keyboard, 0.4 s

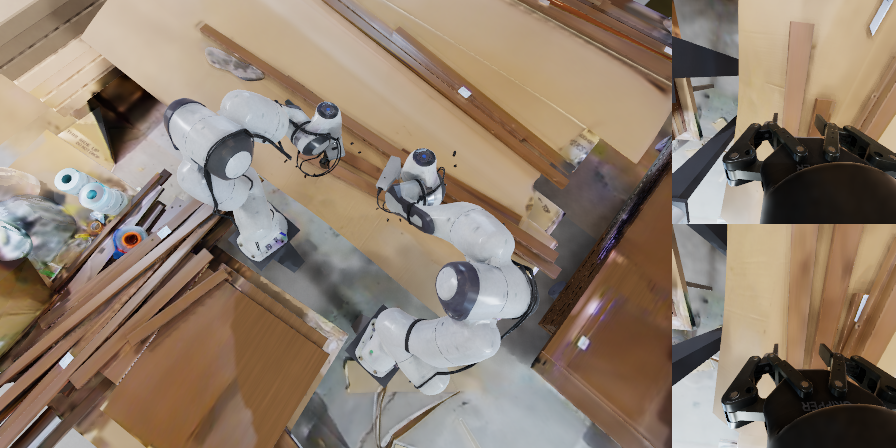R 267 1165 412, 0 100 -2, 47 2 88, 72. L -17 1162 574, 1 100 -1, 46 0 89, 68. Camera 1602, 0 97 25, 100 0 0

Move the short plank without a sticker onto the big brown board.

R> a2 f3 w2 L> f4
